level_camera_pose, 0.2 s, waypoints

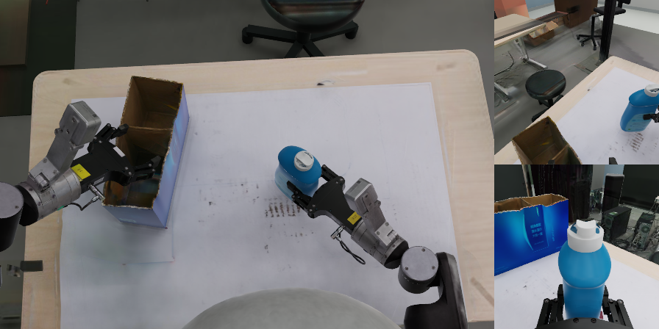R 105 1038 317, -69 22 69, 71 0 70, 45. L -177 887 324, 58 56 59, 71 1 -71, 69. Camera 1169, 0 95 32, 100 0 0
R526759329431522569571500570045 L456722331558556559571501429069

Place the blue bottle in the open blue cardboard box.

R523755335440521577579500562000 L483721330559551563573501431069
